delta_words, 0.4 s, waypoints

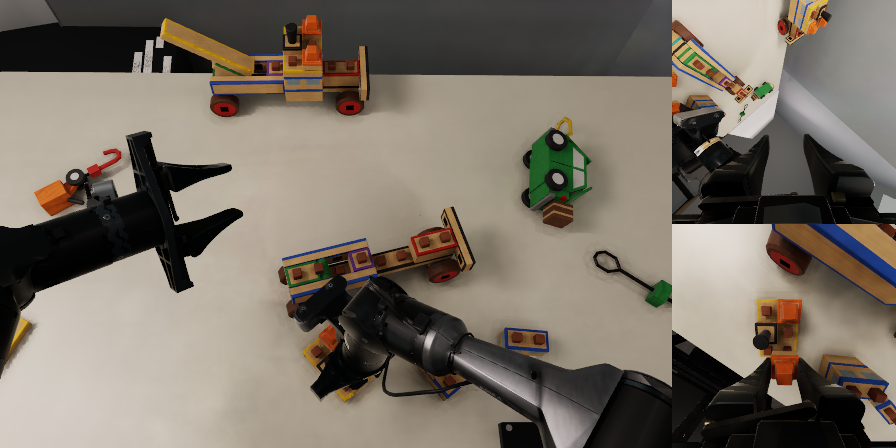R 42 795 168, -1 100 -3, 76 3 65, 30. L -114 535 292, 79 32 52, -16 -72 68, 44. Camera 865, 1 90 43, 100 -1 0

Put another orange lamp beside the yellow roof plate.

R right 5 down 13 tipaway 1 tipright 1 close 12 L left 2 down 2 away 2 ccw 1 tipleft 1 open 1
